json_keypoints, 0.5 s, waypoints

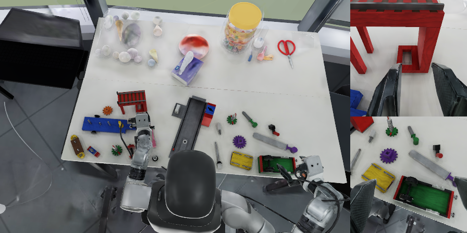R 166 -360 185, 73 31 -61, 38 -92 -1, 86. L 353 200 52, 92 24 -31, 24 -97 -4, 31. Camera -41 37 993, 39 2 -92, 9 -100 2
{"right": {"points": [79.2, -397.2, 258.3, 146.3, -311.6, 185.2, 186.5, -409.2, 184.1]}, "left": {"points": [242.4, 171.4, 88.9, 359.1, 175.4, 51.2, 346.9, 225.1, 53.3]}}

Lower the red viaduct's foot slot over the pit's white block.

{"right": {"points": [78.7, -396.8, 257.8, 146.3, -311.0, 185.1, 186.4, -408.7, 183.9]}, "left": {"points": [255.0, 159.4, 90.8, 372.9, 161.0, 57.0, 362.0, 210.0, 58.9]}}
